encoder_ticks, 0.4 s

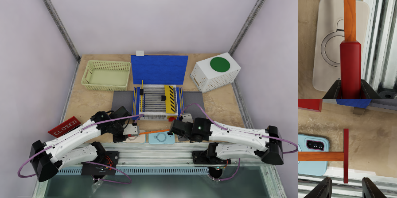R joints 71 61 46 -67 19 62, 108 -151 110, 34 3 -94, 13 -99 2, 30. L joints -50 55 42 -64 7 33, 97 159 97, 4 -25 -97, -99 -13 -1, 16. Camera -166 25 949, 50 1 -87, 0 -100 -1
2857,2747,2576,1290,2260,2758,30,1477,2676,2522,1322,2133,2419,16

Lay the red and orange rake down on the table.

2843,2743,2520,1360,2249,2736,30,1477,2676,2522,1322,2133,2419,0
